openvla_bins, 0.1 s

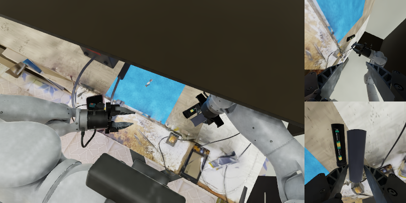R 204 67 809, -13 41 90, 52 80 -29, 36. L -75 67 713, 97 2 26, 19 -73 -65, 58. Camera 839, 0 -34 -94

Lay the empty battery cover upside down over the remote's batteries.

128 128 128 128 128 128 78 128 128 128 128 128 128 179
